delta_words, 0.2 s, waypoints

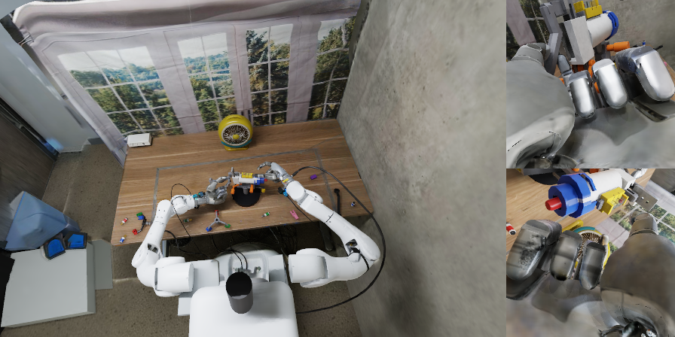R 11 1137 717, -86 50 11, -29 -30 -91, 41, tips -40 -140 239, -38 -192 240, -11 -149 138, 8 -150 135, 27 -154 126. L -155 1236 744, 64 -52 57, 71 68 -17, 12, tips -49 157 230, -49 176 230, -27 152 133, -6 155 129, 17 164 122. Camera 1406, -1 84 55, 100 1 0

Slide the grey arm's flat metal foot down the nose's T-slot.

R right 0 tipaway 0 open 2t500499500i500500500r500500500 L right 2 down 2 away 3 cw 1 close 12i500500500
